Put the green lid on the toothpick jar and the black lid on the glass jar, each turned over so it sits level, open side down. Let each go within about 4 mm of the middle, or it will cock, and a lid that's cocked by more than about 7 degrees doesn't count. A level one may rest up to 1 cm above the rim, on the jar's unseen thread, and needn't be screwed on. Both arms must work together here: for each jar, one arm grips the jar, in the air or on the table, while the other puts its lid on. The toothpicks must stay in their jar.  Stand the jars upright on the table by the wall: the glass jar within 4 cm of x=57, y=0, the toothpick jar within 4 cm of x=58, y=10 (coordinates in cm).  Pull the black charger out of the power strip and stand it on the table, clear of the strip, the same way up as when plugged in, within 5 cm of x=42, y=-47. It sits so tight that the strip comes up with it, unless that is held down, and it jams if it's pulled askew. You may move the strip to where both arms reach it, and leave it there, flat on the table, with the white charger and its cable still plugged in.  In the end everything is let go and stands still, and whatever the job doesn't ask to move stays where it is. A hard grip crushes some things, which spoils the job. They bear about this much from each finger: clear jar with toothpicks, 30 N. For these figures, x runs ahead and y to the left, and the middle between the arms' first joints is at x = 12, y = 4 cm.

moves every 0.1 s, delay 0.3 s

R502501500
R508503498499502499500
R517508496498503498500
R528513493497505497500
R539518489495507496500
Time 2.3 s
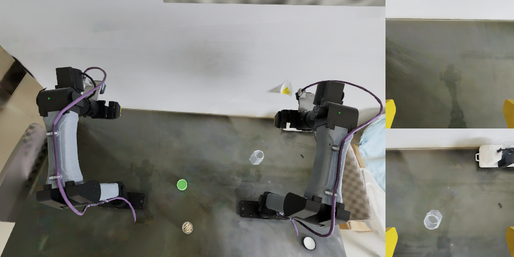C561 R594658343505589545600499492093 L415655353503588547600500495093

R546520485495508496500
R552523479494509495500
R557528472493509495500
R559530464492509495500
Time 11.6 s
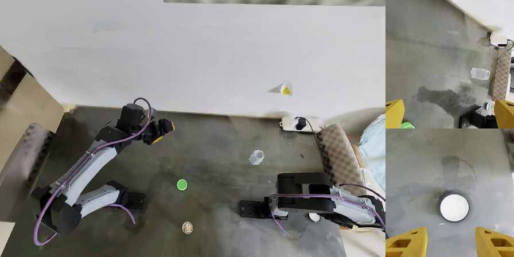C561 R632710273509598520592499462039 L478681343571561534563423506077

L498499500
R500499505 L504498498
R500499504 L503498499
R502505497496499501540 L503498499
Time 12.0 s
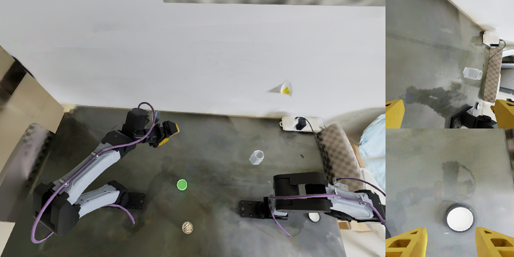C561 R631709276509597521594499465039 L480683342573559534560421509077

R503510491492499503540 L502498499
R504514486489499504528 L502498499
R504512488491500503508 L502498499
R505509488491500502500 L502498500
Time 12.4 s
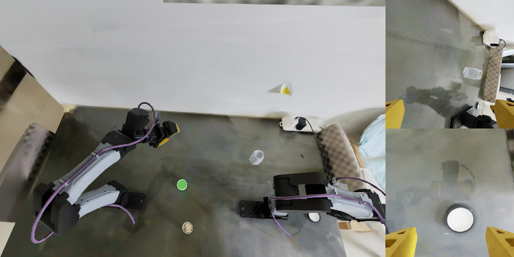C561 R631710275508598519594499466078 L480683342573559534560421508077

R505508489492500501500 L501498500
R505509490492500502500 L501498501
R505508490492500501500 L501498501
R504508491493500501500
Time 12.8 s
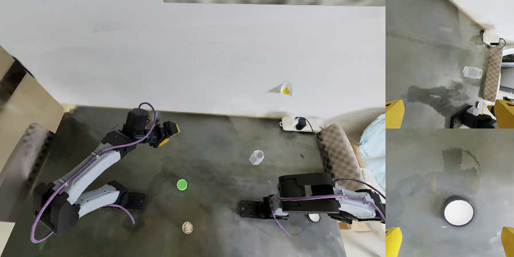C561 R631713272503599512594501467085 L480683342573559533560421508077

R504507490493501501500 L500498501
R504508491493501502500
R503506493495501502500 L500498501
R502504496497501501500
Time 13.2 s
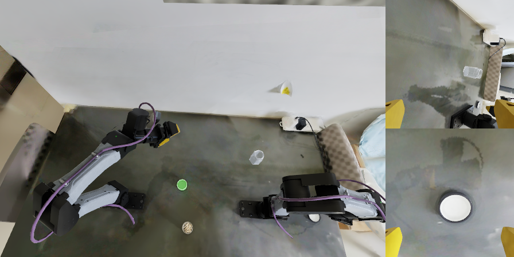C561 R632715270502600505595500467085 L480683342573559533560421508077

R503502497
R503501498
R502501498
R502501498
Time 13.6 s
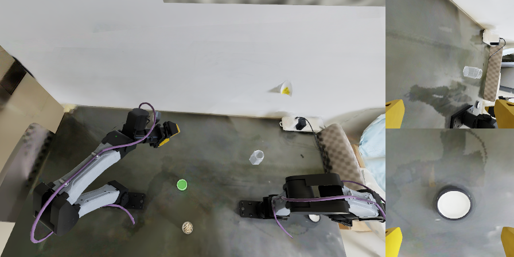C561 R632717269500600502595501468085 L480683342573559533560421508077

R502501498
R502501499
hold
hold
hold
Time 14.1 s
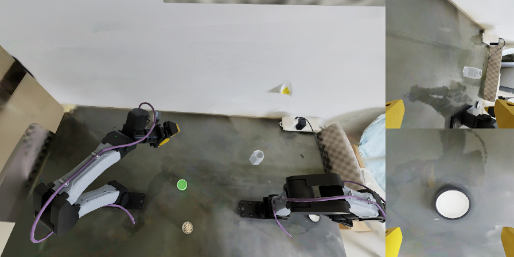C561 R632717268500600501594501467085 L480682342573559534560421508077

hold
R500508498499500499500
R500517497
R499525496
R494529496
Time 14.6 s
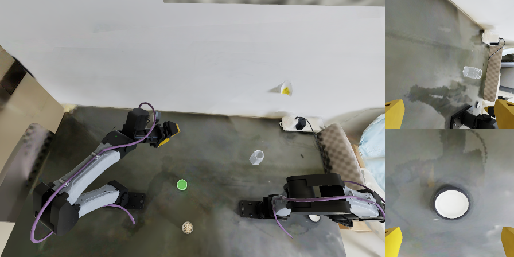C561 R633717268500600501594500467085 L480682342573559534560421508077

R495522497
R497518497
R497516497
R494517497
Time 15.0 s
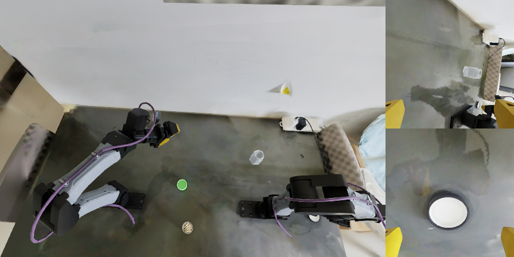C561 R633723268501600500594500467085 L480682342573559534560421508077

R492514497
R493513497
R493513498
R491515498
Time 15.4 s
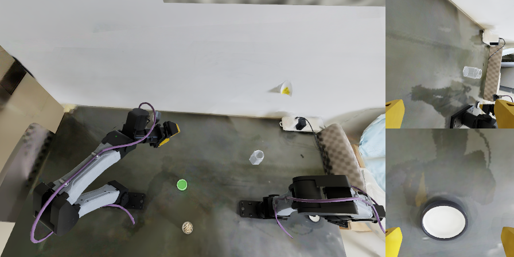C561 R634727268502600500594498467085 L480682342573559534560421507077

R491516498
R491512498
R492509498
R492507498
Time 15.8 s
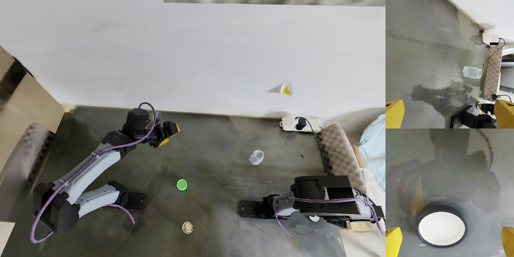C561 R634729268502600500594498467085 L480682342573559534560421507077

R491507498
R490507498499499503500
R489507498499499503500
R491505498499499503500
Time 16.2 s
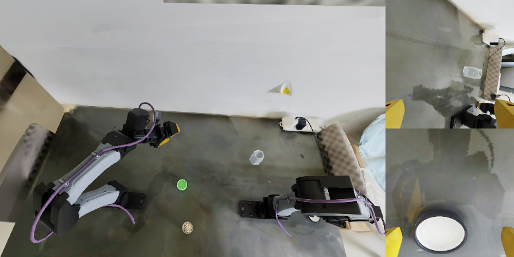C561 R635730267503600500594497467085 L480682342573559534560421507077

R495503499
R498501499
hold
hold
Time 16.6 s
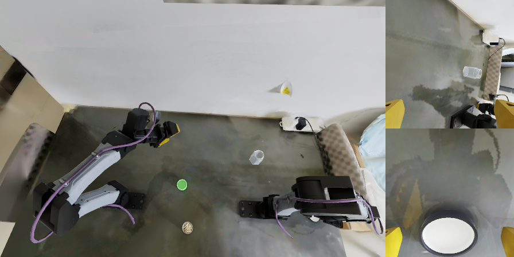C561 R633731267501600499594499467085 L480682342573559534560421507077

hold
hold
R498501499501500501500
R496502498
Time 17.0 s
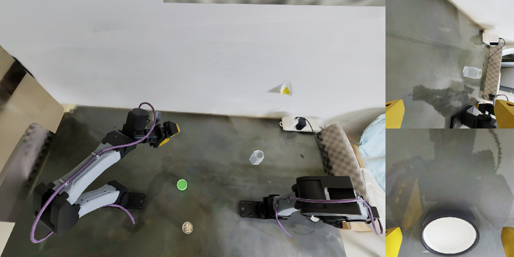C561 R632731267501600499595499467085 L480682342573559534560421507077

R497501498
R498501500
hold
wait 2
R500500501501500500460 L516501499500500493500
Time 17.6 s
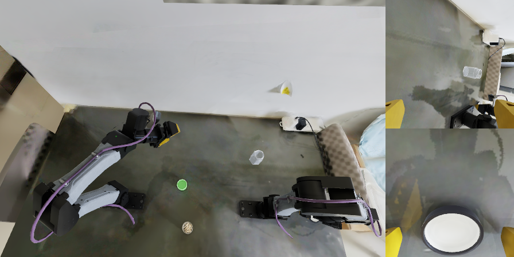C561 R632732266500600499595500467085 L480682342574559534560421507077

R500500501501500500460 L531503497500500486500
R500500501501500500473 L529506497499499486500
R500500501501500500491 L532512497497498484500
R500500501501500500491 L536511501497496481500
